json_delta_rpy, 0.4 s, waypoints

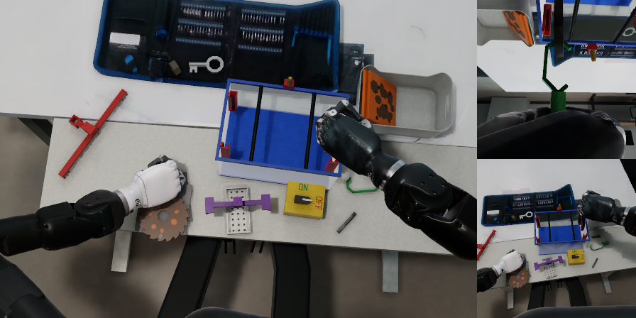R 504 -93 332, 74 6 -67, -10 99 -2, 15, tips -33 91 166, -36 132 177, -33 94 115, -52 95 112, -70 99 108. L 403 232 14, 51 16 -85, 33 -94 2, 48, tips 3 85 165, 5 152 179, 14 99 111, 32 102 111, 50 107 111. Camera 145 10 1279, 25 5 -97, 20 -98 0

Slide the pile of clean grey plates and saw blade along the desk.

{"right": {"position": {"x": -0.1, "y": 0.0, "z": -0.1}, "grip": 0.00, "thumb": {"thumb_x": -0.1, "thumb_y": -0.9, "thumb_z": 0.3}, "index": {"index_x": 0.1, "index_y": -0.7, "index_z": -0.2}}, "left": {"position": {"x": -25.7, "y": 1.4, "z": -11.7}, "rotation": {"roll": 0.1, "pitch": 2.2, "yaw": 0.0}, "grip": 0.64, "thumb": {"thumb_x": 0.0, "thumb_y": 0.4, "thumb_z": -0.1}, "index": {"index_x": 0.0, "index_y": -0.6, "index_z": 0.0}}}
